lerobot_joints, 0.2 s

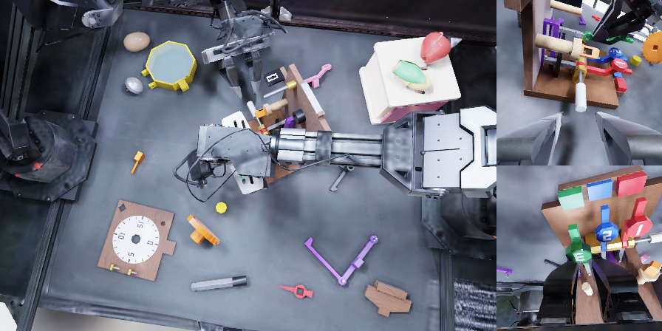R joints -1 39 -26 -12 97 -22, 46 -25 71, 20 -38 -90, 92 38 4, 8. L joints 47 46 -14 -55 91 110, 199 37 53, -80 -37 -47, -53 81 26, 33. Camera -128 -18 718, 23 4 -97, 13 -99 -1
{"right_j1.pos": -0.6, "right_j2.pos": 39.4, "right_j3.pos": -25.6, "right_j4.pos": -11.6, "right_j5.pos": 97.3, "right_j6.pos": -21.6, "right_grip.pos": 12, "left_j1.pos": 47.1, "left_j2.pos": 45.8, "left_j3.pos": -14.2, "left_j4.pos": -55.2, "left_j5.pos": 90.7, "left_j6.pos": 109.6, "left_grip.pos": 49}

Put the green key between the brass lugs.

{"right_j1.pos": -0.6, "right_j2.pos": 39.6, "right_j3.pos": -24.3, "right_j4.pos": -11.5, "right_j5.pos": 96.4, "right_j6.pos": -21.5, "right_grip.pos": 0, "left_j1.pos": 47.1, "left_j2.pos": 45.8, "left_j3.pos": -14.2, "left_j4.pos": -55.2, "left_j5.pos": 90.7, "left_j6.pos": 109.6, "left_grip.pos": 51}
